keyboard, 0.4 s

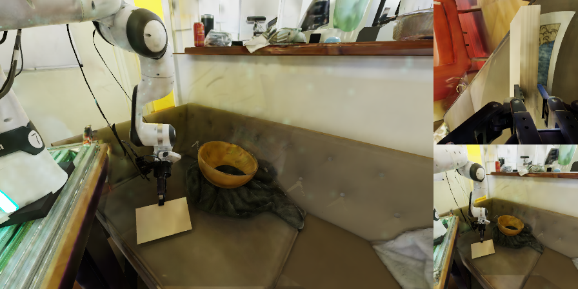R -229 534 501, 12 51 -85, -16 85 49, 20. Camera 609, -1 48 88, 100 2 0

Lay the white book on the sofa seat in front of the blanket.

> r1 x20
